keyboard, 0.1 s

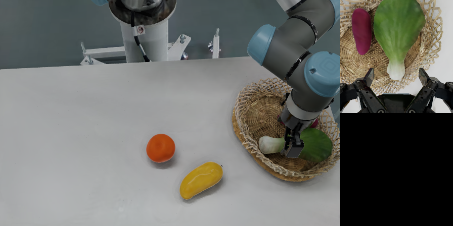R 291 875 391, 0 100 0, -5 0 -100, 88. Camera 973, 0 89 46, 100 0 0

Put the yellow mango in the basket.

> a14 f2 s8 q3
